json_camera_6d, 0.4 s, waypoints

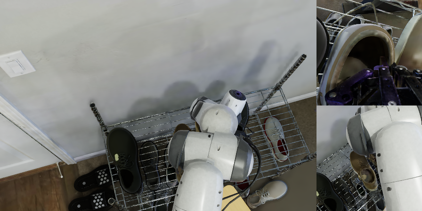R 222 193 1487, -21 68 70, -86 21 -47, 7. Camera 1256, 0 -36 -93
{"arm": {"position": [0.222, 0.193, 1.487], "rotation": [0.467, 0.701, -0.539, -0.858, 0.212, -0.467], "gripper": 0.007}}

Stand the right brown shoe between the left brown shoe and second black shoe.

{"arm": {"position": [0.221, 0.195, 1.505], "rotation": [0.460, 0.717, -0.524, -0.859, 0.208, -0.468], "gripper": 0.000}}
